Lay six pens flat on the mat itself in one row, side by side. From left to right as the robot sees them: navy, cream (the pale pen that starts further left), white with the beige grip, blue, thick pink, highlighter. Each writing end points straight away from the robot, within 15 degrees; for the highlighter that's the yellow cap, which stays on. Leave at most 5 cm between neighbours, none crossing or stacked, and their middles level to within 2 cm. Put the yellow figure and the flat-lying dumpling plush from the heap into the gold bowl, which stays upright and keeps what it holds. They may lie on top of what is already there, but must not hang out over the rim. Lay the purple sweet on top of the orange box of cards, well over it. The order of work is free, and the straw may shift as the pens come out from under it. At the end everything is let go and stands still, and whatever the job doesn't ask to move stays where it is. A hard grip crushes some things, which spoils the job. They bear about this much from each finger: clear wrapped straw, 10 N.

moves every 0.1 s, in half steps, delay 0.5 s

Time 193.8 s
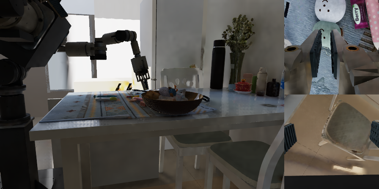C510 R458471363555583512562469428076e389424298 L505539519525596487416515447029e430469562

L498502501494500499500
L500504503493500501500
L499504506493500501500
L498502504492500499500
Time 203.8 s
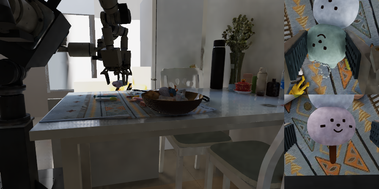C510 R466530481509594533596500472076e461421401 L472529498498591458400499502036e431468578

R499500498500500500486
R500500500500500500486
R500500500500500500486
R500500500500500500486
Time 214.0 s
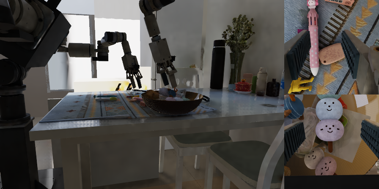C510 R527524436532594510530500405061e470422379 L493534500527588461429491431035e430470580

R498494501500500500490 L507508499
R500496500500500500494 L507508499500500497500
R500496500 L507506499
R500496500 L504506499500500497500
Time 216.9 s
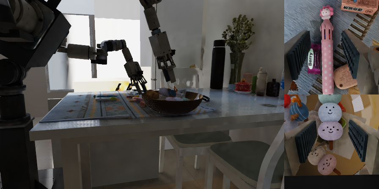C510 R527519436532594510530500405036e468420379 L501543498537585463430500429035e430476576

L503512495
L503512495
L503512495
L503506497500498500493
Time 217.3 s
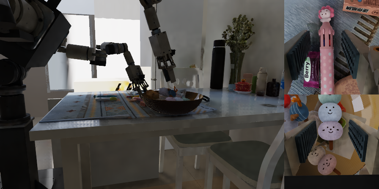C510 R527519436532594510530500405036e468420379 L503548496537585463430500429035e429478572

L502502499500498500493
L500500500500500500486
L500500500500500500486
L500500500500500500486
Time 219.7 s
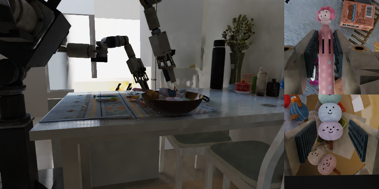C510 R527519436532594510530500405036e468420379 L504536495537585463430500428016e431471571

L500484500
L500482500e501478502
L500474500e503474500
L501472502
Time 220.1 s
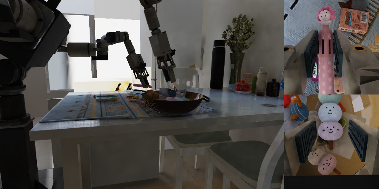C510 R527519436532594510530500405036e468420379 L505530495537585463430500428016e431468571

L502474499
L502472499
L500472500
L500484500
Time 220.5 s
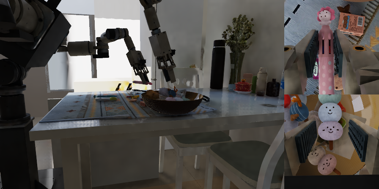C510 R527519436532594510530500405036e468420379 L504525495537585463430500428016e432464571

L500484500
L500474500
L502472499
L502472499
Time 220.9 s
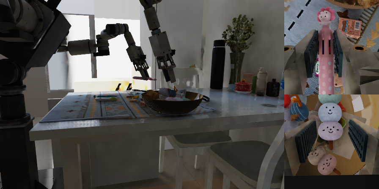C510 R527519436532594510530500405036e468420379 L504519495537585463430500428016e432460570

L500472500
L500472500
L500484500
L500496500517540483490
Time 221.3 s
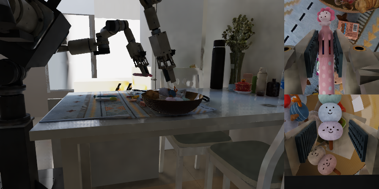C510 R527519436532594510530500405036e468420379 L504514495537585463430500428016e432457570

L499498498535578466490
L502500499536582465490
L500500500536582465490
L500500500536582465490
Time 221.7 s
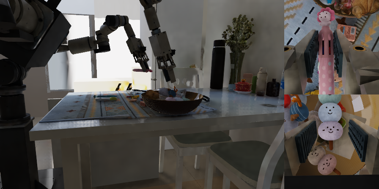C510 R527519436532594510530500405036e468420379 L504509495537585463430500428016e431454569

L500500500536582465490
L500500500520544481490
L500500500503506497490
hold
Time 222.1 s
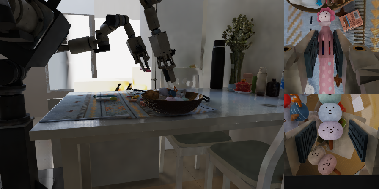C510 R527519436532594510530500405036e468420379 L504509495537585464407536489016e431454569

hold
L496506501501502502490e500502503
L482522507505508506490e501508502
L463542515510516510490e500518500
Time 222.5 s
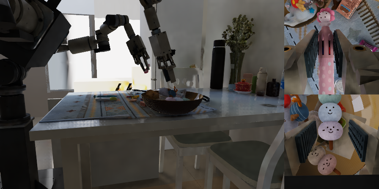C510 R527519436532594510530500405036e468420379 L504509495537586464417548528016e431454569

L447558520515522516490e502526499
L429570524518528522490e501528492
L412574525517536524490e501534494
L399572528516542529490e498538494
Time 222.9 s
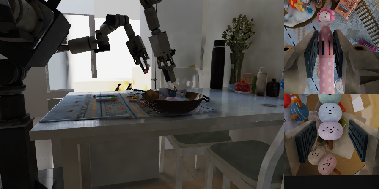C510 R527519436532594510530500405036e468420379 L503512496534587465417545532016e431455568

L391566528511546532490e498540494
L385558530508548532490e496540493
L385546530504548533490e496540495
L388534527498548533490e495538491
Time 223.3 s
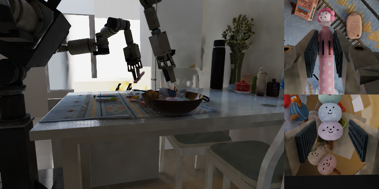C510 R527519436532594510530500405036e468420379 L487526501513595472421527556016e431461567

L397524525496546529490e494534492
L410514522494540528490e494528489
L427506518493532524490e494524489
L447502515494524518490e495518494
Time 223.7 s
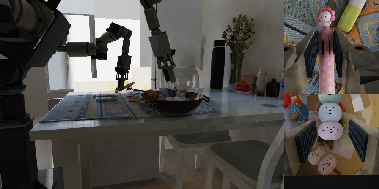C510 R527519436532594510530500405036e468420379 L461539509479596481444504583016e431469566

L472502507496514511490e498510494
L491500502498504504490e499504498
hold
hold
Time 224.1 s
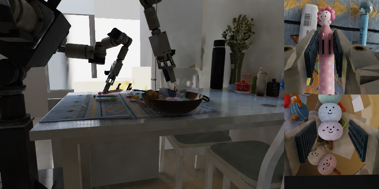C510 R527519436532594510530500405036e468420379 L441543514454588488473499596016e430476564

hold
hold
L500512500
L500524500
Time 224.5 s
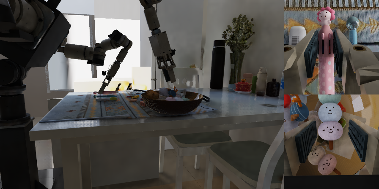C510 R527519436532594510530500405036e468420379 L437543515449585489479500598016e429478563

L499528498
L499518498
L498510501
L500512500
L500512500
L500512500
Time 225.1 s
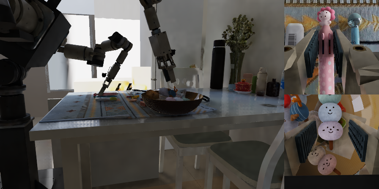C510 R527519436532594510530500405036e468420379 L437547515449585489478500598016e429479563

L500506500500500500516
L500502500500500500516e504492505
L500500500500500500512e504490505
hold
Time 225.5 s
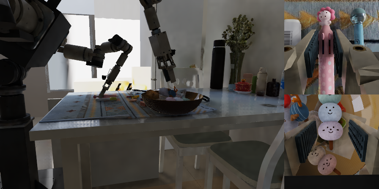C510 R527519436532594510530500405036e468420379 L437549515449585489478500598016e428481562

hold
hold
hold
L500488500
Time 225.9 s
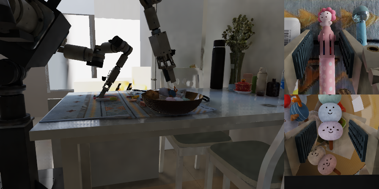C510 R527519436532594510530500405036e468420379 L437550515449585489478499598031e428480562

L500476500
L500480500
L506480501
L508476501
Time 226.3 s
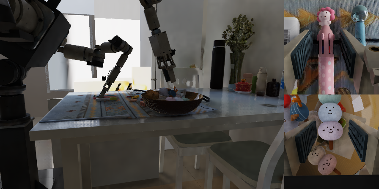C510 R527519436532594510530500405036e468420379 L437550515449585489478499598031e428480563

L508474501
L510474502
L510474502
L508474501
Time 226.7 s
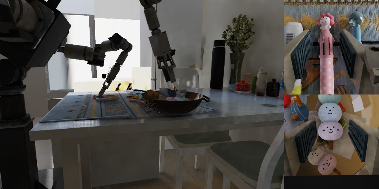C510 R527519436532594510530500405036e468420379 L438545515449585489478499598031e429477563

L506484501
L503484500
L500476500e505474506
L500472500e505472509
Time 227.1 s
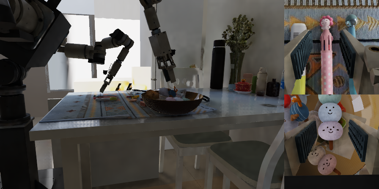C510 R527518436532594510530500405036e468420379 L439540516449585489478499598031e430474562

L503472503
L500474500
L500486500
L502496499522462505500
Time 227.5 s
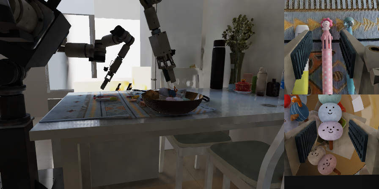C510 R527518436532594510530500405036e468420379 L440535515449585489479500598031e430470561

L500500500544424510500
L501500502550418511500
L501500502550418511500
L500500500550418511500
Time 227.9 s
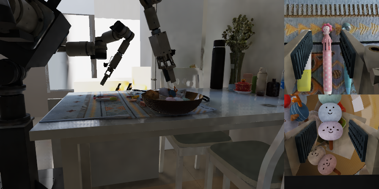C510 R527518436532594510530500405036e468420379 L440530516449585489479500598031e431466562

L500500500550418511500
L500500500525456505500
L501500502503494500500e501488504
Le500490497
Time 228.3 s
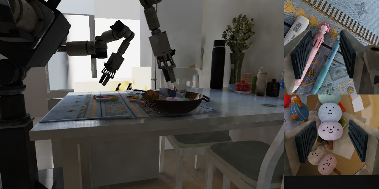C510 R527518436532594510530500405036e468420379 L440530516449585489428464559031e431465562

hold
hold
hold
hold
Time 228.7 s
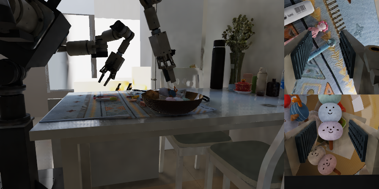C510 R527518436532594510530500405036e468420379 L440530515448585488415451521031e431464563

hold
L504502499502498499500e500500500
L516512500505490493500e500504503
L533526502508480488500e500510510
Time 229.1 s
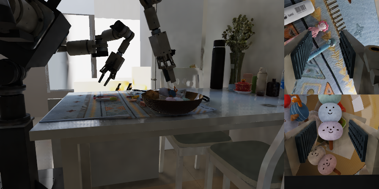C510 R527518436532594510530500405036e468420379 L440530516449585489415452521031e431463563

L548536502510474484500e500516510
L561540499513466479500e500520513
L573540497511460476500e498522517
L583536494506458472500e499526521
L589530492503454469500e498526523
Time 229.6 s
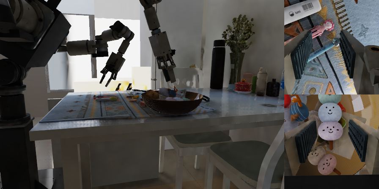C510 R527518436532594510530500405036e468420379 L444533516454588488411456512031e431464564

L592522489499454470500e498526523
L594510488494456471500e497528518
L589500486490458472500e495526519
L581492485487462475500e495524519
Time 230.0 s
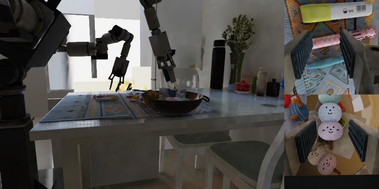C510 R527518436532594510530500405036e468420379 L461542515477596485405474480031e431469568

L571484486485468479500e494522518
L557482487485474481500e494518515
L539486491489480486500e496514514
L519492495495490494500e498508504
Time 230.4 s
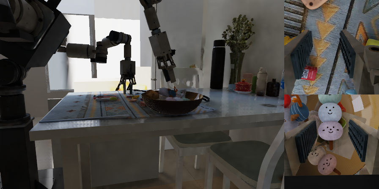C510 R527518436532594510530500405036e468420379 L483544512508597478415495447031e430474572

L506496498e500502500
hold
hold
hold
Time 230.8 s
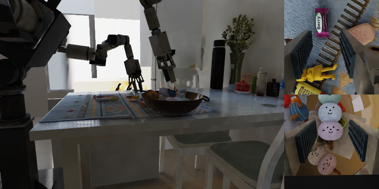C510 R527518436532594510530500405036e468420379 L496541509527592471428500431031e429478575

hold
L503512497
L506522492
L506526492
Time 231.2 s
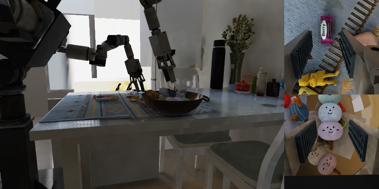C510 R527518436532594510530500405036e468420379 L497540509528592471429500430031e429479575

L506526492
L506524492
L505520493
L503514495
L505512496
L505514496
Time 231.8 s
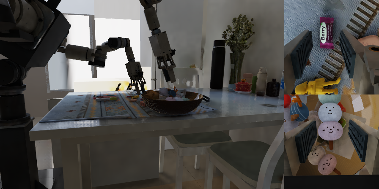C510 R527518436532594510530500405036e468420379 L499545507528592471429500430031e429480573

L502514496
L500508497500502500494
L500502500500502500494
L500500500500500500489
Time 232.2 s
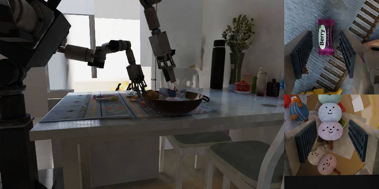C510 R527518436532594510530500405036e468420379 L500549506528592471429500430031e428482570

L500500500500500500489
L500500500500500500489
L500500500500500500490
L500500500500500500494
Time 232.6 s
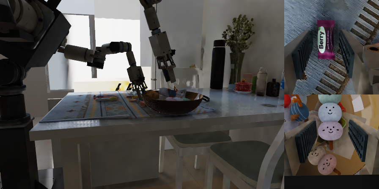C510 R527518436532594510530500405036e468420379 L500551506528592471428500430026e428482569

L500500500500500500494
L500490500500500500494
L500480500500500500504
L500474500
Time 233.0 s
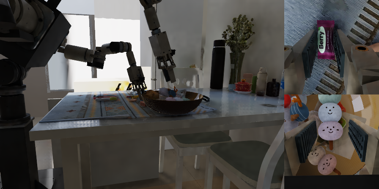C510 R527518436532594510530500405036e468420379 L500551506528592471428500430018e428482569

L500472500
L502472499
L502472499
L500472500e506474508
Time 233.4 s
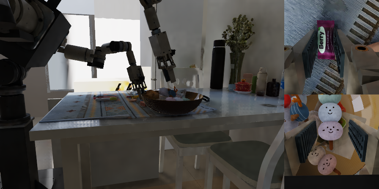C510 R527518436532594510530500405036e468420379 L500549506528592471428500431018e429481569

L500472500e505474509
L503472503
L503478500
L502490499
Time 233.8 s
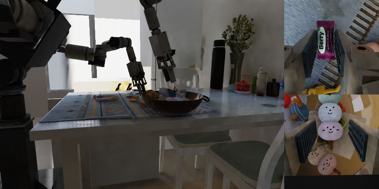C510 R527518436532594510530500405036e468420379 L500543506528592471428500430019e429478570

hold
hold
hold
L500502497e500504500
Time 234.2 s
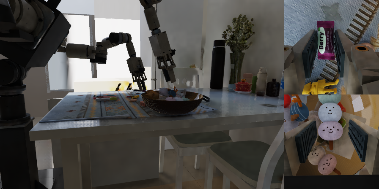C510 R527518436532594510530500405036e468420379 L500537506528592471428500430019e430474571

L500508490500492500500e498508491
L502514480500484497500e496516483
L502516470501480494500e494522471
L498516460499476496500e491524464
L498512450495474494500e490524456
L498506444492474491500e487528456
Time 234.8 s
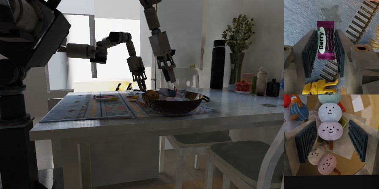C510 R527518436532594510530500405036e468420379 L500538505529592472430500428019e430475569

L495502440492474491500e485526453
L492496439490474490500e483522454
L492490442487478490500e484522464
L491490448486482493500e485518469
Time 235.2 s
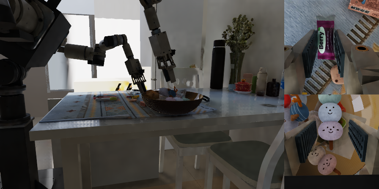C510 R527518436532594510530500405036e468420379 L501540497538590477445502416019e428479562

L493490459489486493500e488512476
L495494475493492495500e493506488
L498498491e497502497
hold
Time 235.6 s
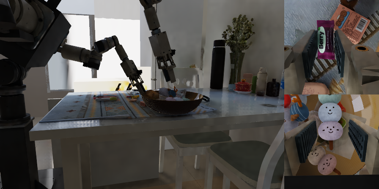C510 R527518436532594510530500405036e468420379 L500540485548585479461499408019e425484554

hold
hold
hold
L506510498
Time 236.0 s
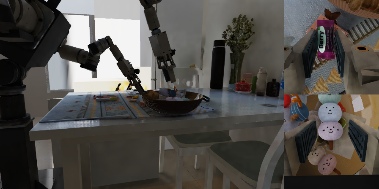C510 R527518436532594510530500405036e468420379 L499538478554581478470494405019e423486549

L513520494
L513522494
L513522494e502486493
L507514496e508480501
L508506504
L507508499
L506510498
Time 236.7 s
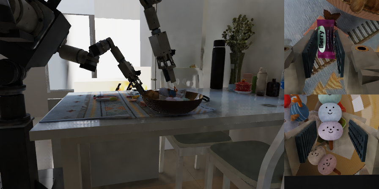C510 R527518436532594510530500405036e468420379 L502541477554581478470494405019e423486548

L506510498
L503506500500500500514e504488499
L500502500500500500514e507488505
L503498503500500500510
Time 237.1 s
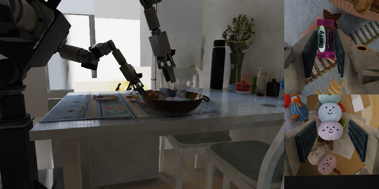C510 R527518436532594510530500405036e468420379 L503544476554581478470494405019e423484546

hold
hold
hold
hold
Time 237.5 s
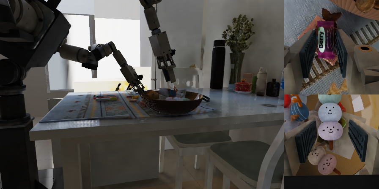C510 R527518436532594510530500405036e468420379 L504545476554581478469494405030e423483546

L494490502
L488480505
L490484503
L488484505
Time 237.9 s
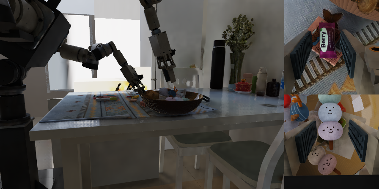C510 R527518436532594510530500405036e468420379 L504545476554581477470494405031e424483547

L487478506e514476520
L487478506e515472521
L489476509
L488478507
L487480506
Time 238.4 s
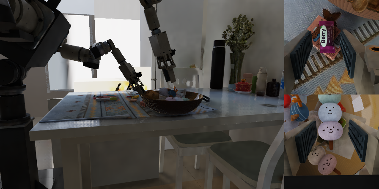C510 R527518436532594510530500405036e468420379 L501541477554581478469494405031e425481550

L494488502
hold
hold
hold
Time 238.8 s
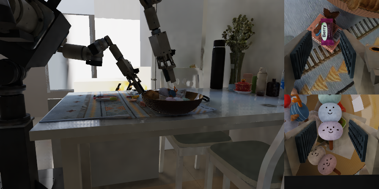C510 R527518436532594510530500405036e468420379 L498536478554581478469494405031e427478553

L506502516503498500500e501498504
L524508561509494505500e505496519
L543514615516490510500e509494536
L549516661519488513500e512494555
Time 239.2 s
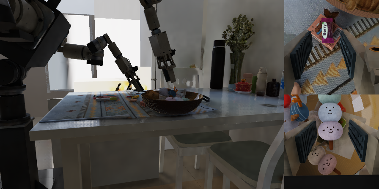C510 R527518436532594510530500405036e468420379 L497535479554581477469494405031e428477556

L542516693519486520500e510492569
L526514709517486527500e507488572
L506508710513488528500e503486580
L488504696506490529500e499486581
L471500676500492528500e495486576
